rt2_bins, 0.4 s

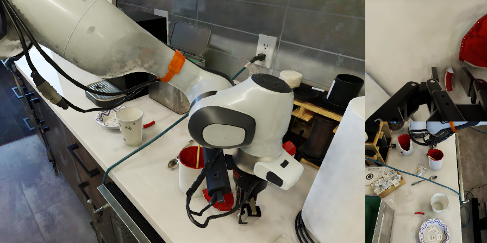R 600 -377 21, 0 0 -100, 64 77 0, 36. Camera 246 -576 533, 53 64 -55, 78 -63 1

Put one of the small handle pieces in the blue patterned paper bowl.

0 128 128 128 127 128 128 255
